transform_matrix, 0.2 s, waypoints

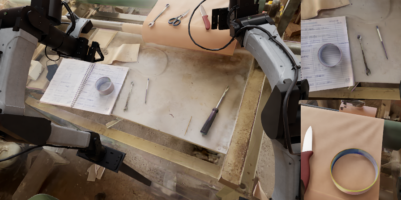R 602 -59 246, 87 22 -45, 25 -97 1, 98. L 271 365 297, 44 1 -90, -1 -100 -1, 98. Camera -51 -98 700, 42 36 -83, 37 -91 -21
right matrix: 0.430 0.247 0.869 0.602 0.118 -0.969 0.217 -0.059 0.895 0.010 -0.446 0.246; gripper: 0.098
left matrix: 0.896 -0.010 0.444 0.271 -0.016 -1.000 0.009 0.365 0.444 -0.015 -0.896 0.297; gripper: 0.098

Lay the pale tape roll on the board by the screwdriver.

right matrix: 0.453 0.252 0.856 0.610 0.129 -0.968 0.216 -0.059 0.882 0.013 -0.470 0.235
